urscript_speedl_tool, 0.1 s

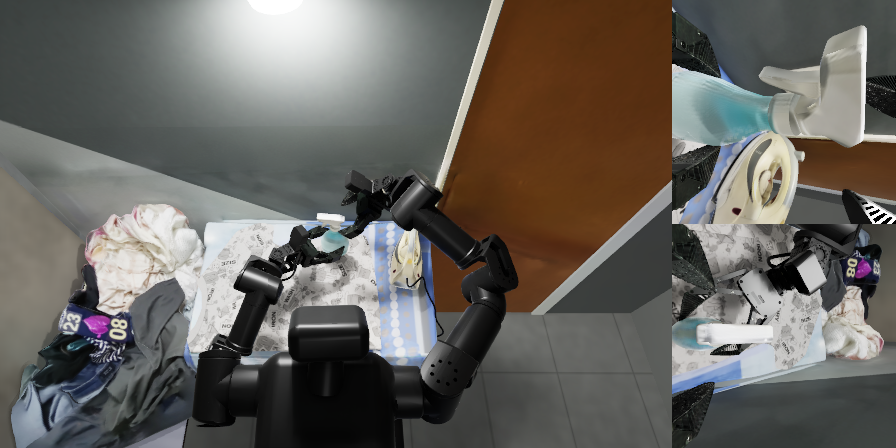R -15 1083 659, -67 74 7, 10 0 99, 95. L -12 1210 666, 76 37 54, 58 0 -81, 72. Camera 1332, -1 86 51, 100 2 0

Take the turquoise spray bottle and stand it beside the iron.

speedl(in_tool([0.000, 0.000, 0.000, 0.00, 0.00, 0.00]), a=5) # right
rq_move(11) # right
speedl(in_tool([-0.003, -0.002, -0.003, 0.00, 0.00, 0.00]), a=5) # left
rq_move(165) # left
